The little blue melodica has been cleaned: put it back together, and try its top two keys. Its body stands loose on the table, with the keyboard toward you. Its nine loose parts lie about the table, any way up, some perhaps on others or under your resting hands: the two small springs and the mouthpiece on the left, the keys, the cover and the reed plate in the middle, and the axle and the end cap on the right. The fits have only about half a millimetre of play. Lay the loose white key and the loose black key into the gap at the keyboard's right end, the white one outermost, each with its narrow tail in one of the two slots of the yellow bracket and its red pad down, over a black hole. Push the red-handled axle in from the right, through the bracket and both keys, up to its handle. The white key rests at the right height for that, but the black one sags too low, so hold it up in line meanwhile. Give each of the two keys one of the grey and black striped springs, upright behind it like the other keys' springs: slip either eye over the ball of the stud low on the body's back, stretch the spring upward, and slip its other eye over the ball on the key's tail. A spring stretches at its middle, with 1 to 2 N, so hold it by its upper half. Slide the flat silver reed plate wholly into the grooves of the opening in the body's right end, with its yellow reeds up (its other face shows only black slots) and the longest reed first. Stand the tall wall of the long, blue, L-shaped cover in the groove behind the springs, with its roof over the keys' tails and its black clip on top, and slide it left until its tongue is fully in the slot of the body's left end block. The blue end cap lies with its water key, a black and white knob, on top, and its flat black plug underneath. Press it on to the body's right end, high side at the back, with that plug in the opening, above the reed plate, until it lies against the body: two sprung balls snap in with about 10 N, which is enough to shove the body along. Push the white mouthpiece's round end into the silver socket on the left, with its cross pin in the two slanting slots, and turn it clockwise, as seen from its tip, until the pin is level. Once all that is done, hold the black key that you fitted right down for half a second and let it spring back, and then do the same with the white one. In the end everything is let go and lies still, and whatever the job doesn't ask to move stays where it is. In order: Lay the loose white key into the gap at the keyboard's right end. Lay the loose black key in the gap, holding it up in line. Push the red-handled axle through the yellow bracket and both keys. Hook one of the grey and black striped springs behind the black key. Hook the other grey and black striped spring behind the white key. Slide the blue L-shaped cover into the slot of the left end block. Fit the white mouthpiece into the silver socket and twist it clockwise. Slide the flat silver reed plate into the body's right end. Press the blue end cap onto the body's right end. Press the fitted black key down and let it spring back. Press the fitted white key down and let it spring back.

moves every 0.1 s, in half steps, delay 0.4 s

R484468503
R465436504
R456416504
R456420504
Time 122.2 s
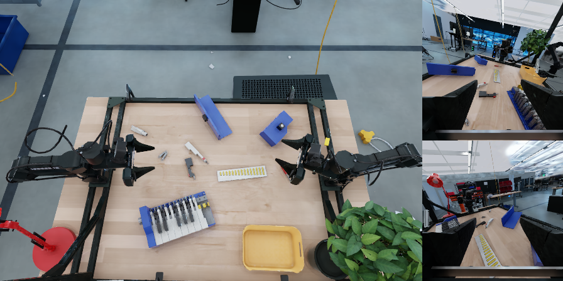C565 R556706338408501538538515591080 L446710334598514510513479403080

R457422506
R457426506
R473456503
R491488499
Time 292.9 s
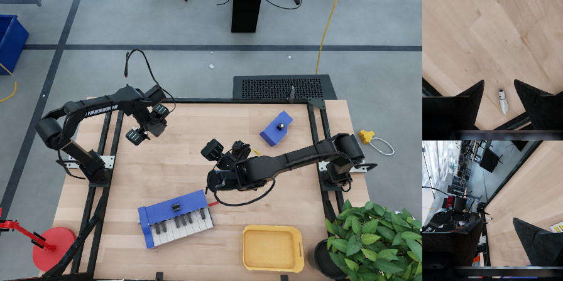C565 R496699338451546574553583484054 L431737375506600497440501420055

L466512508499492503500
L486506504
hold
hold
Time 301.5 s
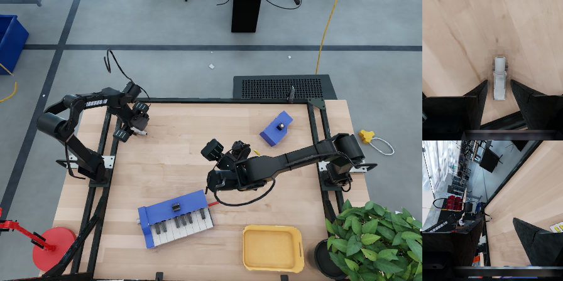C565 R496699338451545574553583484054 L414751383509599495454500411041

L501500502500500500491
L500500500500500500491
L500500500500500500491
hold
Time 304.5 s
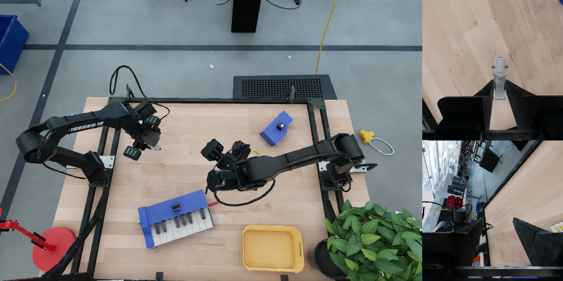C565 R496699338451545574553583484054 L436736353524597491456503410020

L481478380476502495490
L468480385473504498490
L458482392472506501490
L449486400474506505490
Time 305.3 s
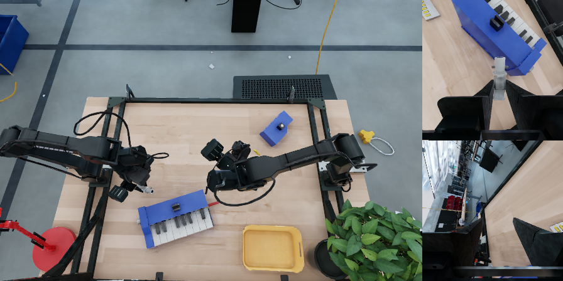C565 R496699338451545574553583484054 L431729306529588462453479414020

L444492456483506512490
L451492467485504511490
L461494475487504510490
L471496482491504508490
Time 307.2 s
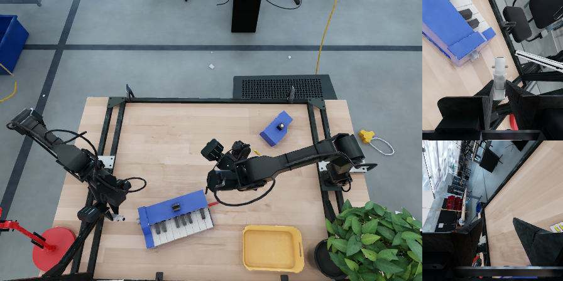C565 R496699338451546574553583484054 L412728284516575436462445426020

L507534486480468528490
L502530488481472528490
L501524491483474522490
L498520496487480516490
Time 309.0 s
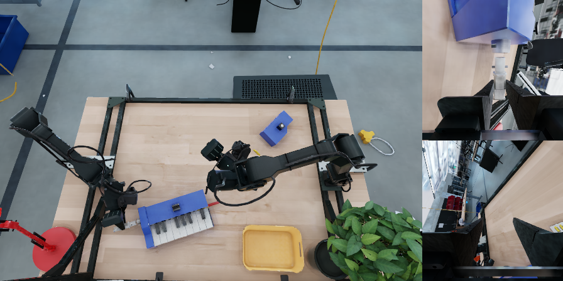C565 R496699338451545574553583484054 L415742278522563426518423439020

L503498501
L502496499
L501498502
hold
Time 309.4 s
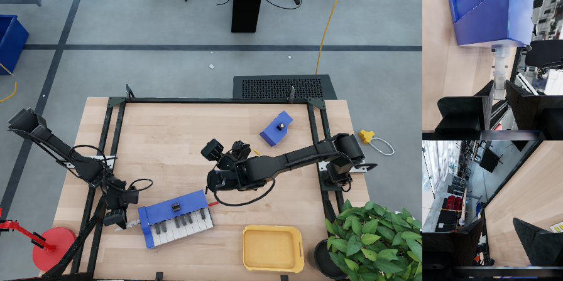C565 R496699338451545574553583484054 L416742279522563425518422440020

L503500501
L502502499
L502502499
L504500498
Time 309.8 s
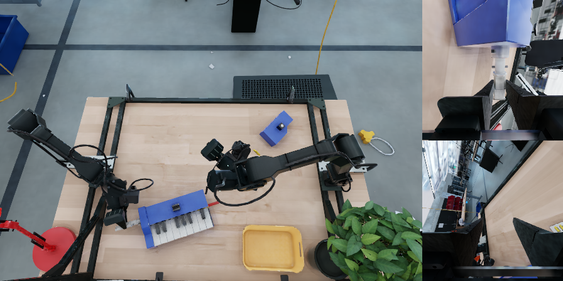C565 R496699338451545574553583484054 L416741279522563425518422440020

L504498498
L502498499
L503498501
L503500503
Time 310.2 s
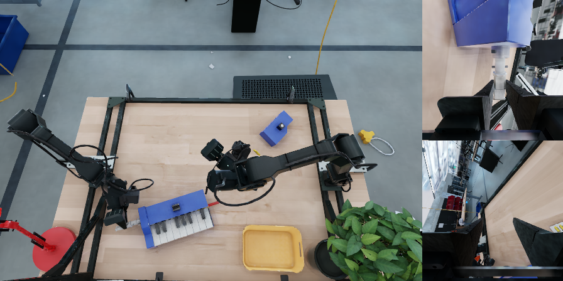C565 R496699338451545574553583484054 L416742279522563425518422440020

L505500502
L506498499
L504498500
hold
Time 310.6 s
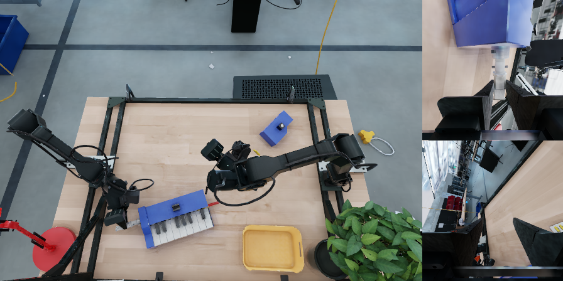C565 R496699338451545574553583484054 L417741279522562425518422440020

hold
hold
L505500502
L508500503
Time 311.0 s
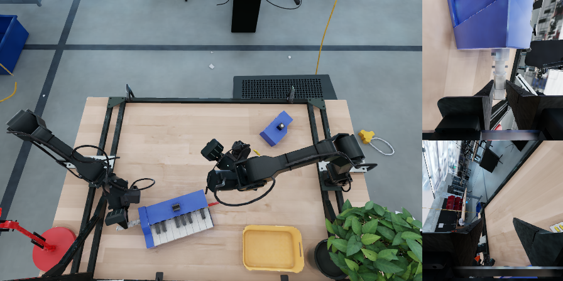C565 R496699338451545574553583484054 L417742279522563425518422440020

L511500504
L507500501
L505500502
L507498501
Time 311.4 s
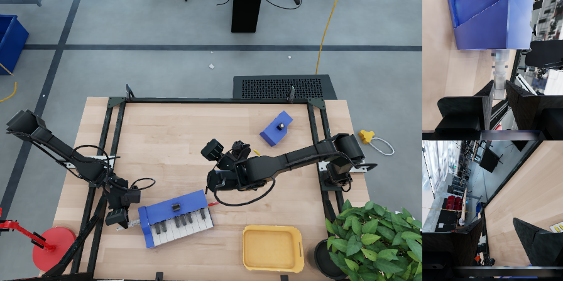C565 R496699338451545574553583484054 L418742279522563425518422440020

L508500503
L507500501
L509500501
L507500501
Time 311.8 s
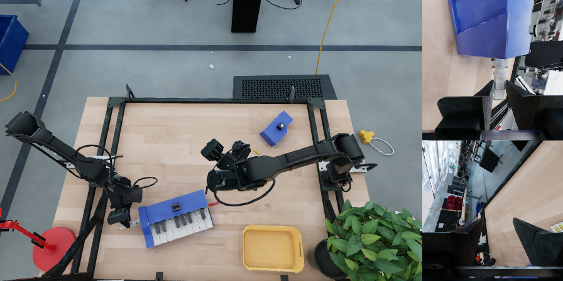C565 R496699338451545574553583484054 L420742280523563425518422440020

L500500500
L500500500
hold
hold
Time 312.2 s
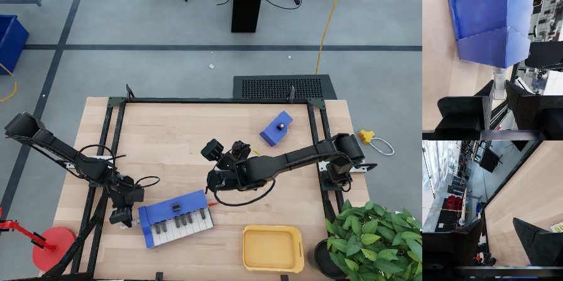C565 R496699338451545574553583484054 L421742280523563425518422440020

hold
hold
L497500499497500499490
L491502499495500498490
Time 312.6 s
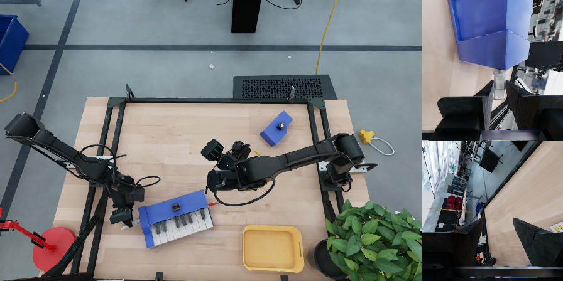C565 R496699338451545574553583484054 L421742280523563425518422440020

L490500498495500498490
L492500497494502501490
L493500499493504499490
L497500499
L503502501500502500490
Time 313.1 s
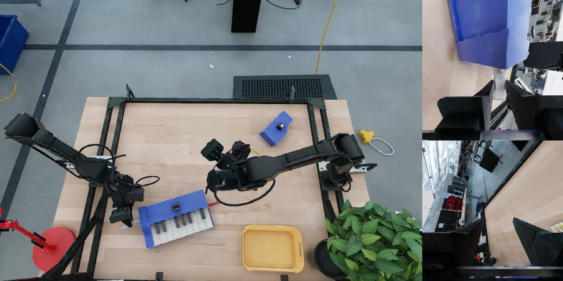C565 R496699338451545574553583484054 L421742280524560424517420442020

hold
hold
hold
hold
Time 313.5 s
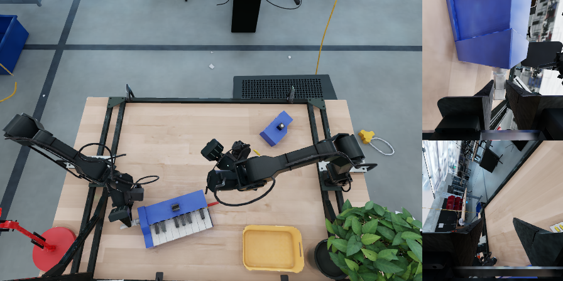C565 R496699338451545574553583484054 L421742280523558422516418444020

hold
L496500500505500502490
L493502499513498505490
L492502497513498505490
L496502500511498504490
L496500500511500504490
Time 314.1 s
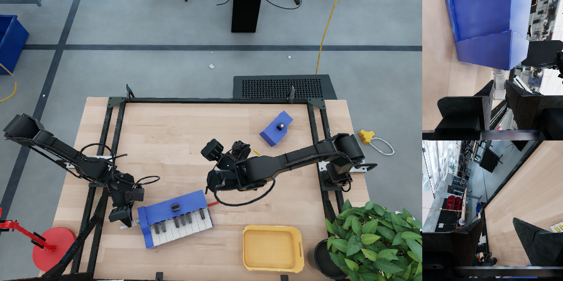C565 R496699338451545574553583484054 L420742280523559423515419443020

L500502500508500503490
L505500502
L504500500
L505500502497500499490
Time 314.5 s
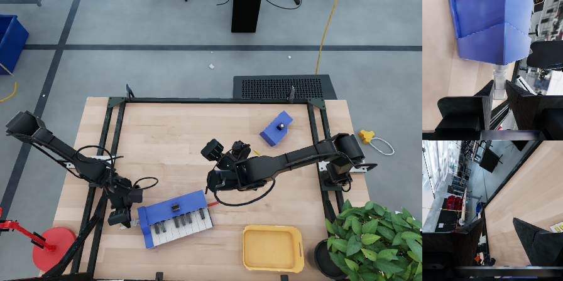C565 R496699338451545574553583484054 L420742280522566428518425436020

L508500503495500498490
L506502504
L505500502495500498490
L508502503493500499490
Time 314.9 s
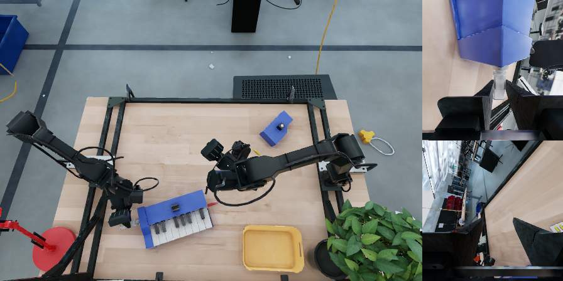C565 R496699338451545574553583484054 L420742280521567429519426436020

L505500502
hold
hold
hold
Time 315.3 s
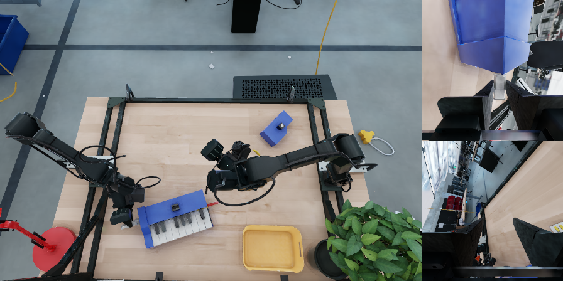C565 R496699338451545574553583484054 L422742280522563426518423439020

hold
hold
R513480499500500500525
R523460499500502500525
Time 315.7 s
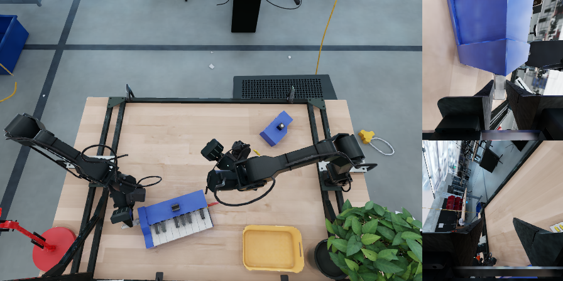C565 R496699338451545574553583484054 L422742280522563425517422440020

R515468496499500503515
R504488500
hold
hold
hold
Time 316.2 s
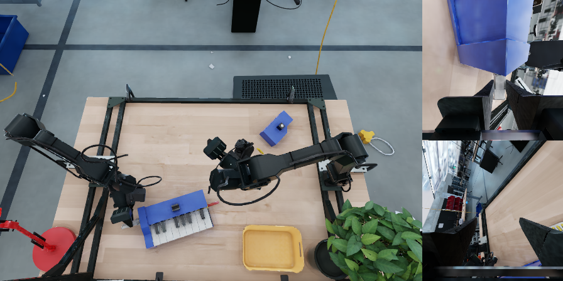C565 R499693337451545575552584483079 L422742280522563425517422440020

hold
R500508500497500499500
R503524503490502498500
R505548507479504496500
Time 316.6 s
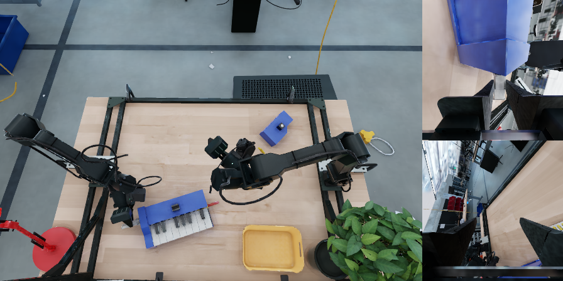C565 R499693338451545574551584483079 L422742280522563425517422440020

R509572507465508495500
R517588508456512495500
R528600503449516493500
R537606499444522491500
R546604496441530488500
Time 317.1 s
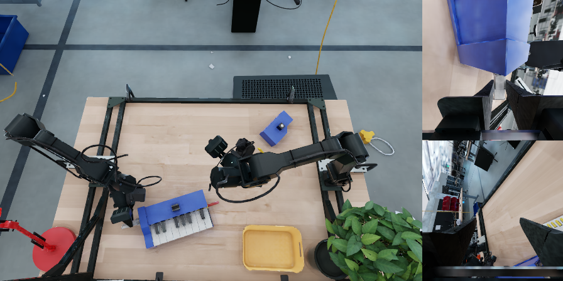C565 R500701339454556569553580471079 L422742280522563425517422440020

R554600488438536487500
R560592483439540485500
R562578478443544483500
R560564477447544483500
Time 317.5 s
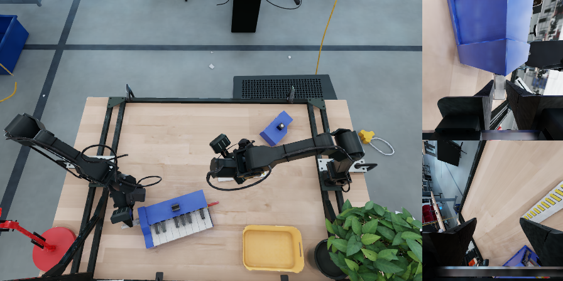C565 R507721340467581549549559436079 L422742280522563425517422440020

R554550473454542485500
R544536477463536485500
R533524481473528488500
R519512488484516494500
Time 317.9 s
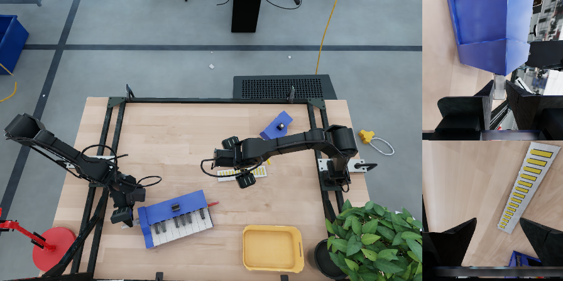C565 R519737337488597519529522407079 L422742280522563425517422440020

R507506497495506498500
hold
hold
hold
